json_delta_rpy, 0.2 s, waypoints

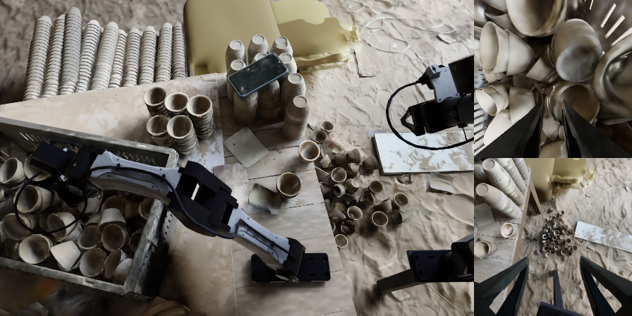R 300 -89 240, 48 15 -87, 31 -95 1, 77. L 173 747 110, 9 48 -87, 75 -61 -26, 29. Camera -140 333 914, 45 1 -89, -1 -100 -2

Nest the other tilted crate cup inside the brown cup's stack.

{"right": {"position": {"x": -0.3, "y": -0.1, "z": -0.2}, "grip": 0.79}, "left": {"position": {"x": 0.1, "y": -1.5, "z": -2.5}, "rotation": {"roll": -0.5, "pitch": -0.3, "yaw": -0.2}}}
